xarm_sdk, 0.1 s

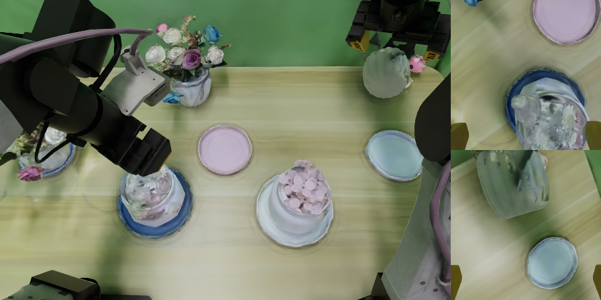R 434 -281 178, 11 -35 -93, -46 -85 26, 93. L 243 151 171, 29 -18 -94, -57 -82 -1, 82. Camera 1 2 589, 48 2 -88, 3 -100 -1
right.set_servo_cartesian([434.2, -281.2, 177.6, 164.5, -14.9, -24.6])
right.set_gripper_position(839)
left.set_servo_cartesian([242.6, 151.3, 170.8, -179.1, -19.8, -34.7])
left.set_gripper_position(742)

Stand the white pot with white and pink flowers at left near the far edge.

right.set_servo_cartesian([434.2, -281.3, 177.8, 164.5, -14.9, -24.6])
right.set_gripper_position(848)
left.set_servo_cartesian([195.7, 156.7, 158.4, -179.2, -17.7, -31.5])
left.set_gripper_position(738)
